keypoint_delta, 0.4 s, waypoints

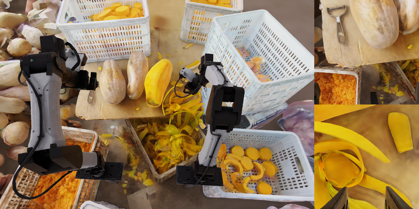R 173 753 548, -38 90 24, 55 1 83, 39. L -287 542 416, 4 90 44, 100 -1 -6, 98. Camera 1214, 1 86 51, 100 -1 0

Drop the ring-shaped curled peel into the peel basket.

R470563510504502503500502496
